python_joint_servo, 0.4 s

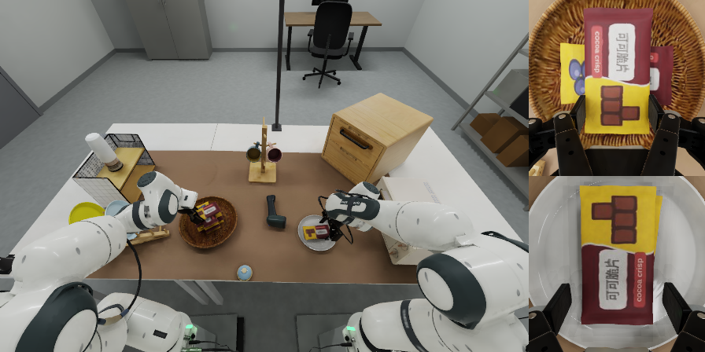R joints 5 -8 5 -154 34 142 -112, 388 -257 10, -4 33 -94, 99 12 0, 85. L joints -17 -24 12 -156 -16 141 64, 418 328 105, 16 -24 -96, -83 -55 0, 66. Camera -81 17 964, 65 1 -76, 1 -100 -1
right.servo_j([0.087, -0.136, 0.090, -2.680, 0.586, 2.483, -1.958])
right.gripper.move(0.085)
left.servo_j([-0.300, -0.421, 0.203, -2.720, -0.281, 2.468, 1.120])
left.gripper.move(0.066)

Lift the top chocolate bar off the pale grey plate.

right.servo_j([0.087, -0.136, 0.090, -2.680, 0.586, 2.483, -1.961])
right.gripper.move(0.026)
left.servo_j([-0.304, -0.413, 0.210, -2.722, -0.288, 2.477, 1.139])
left.gripper.move(0.088)
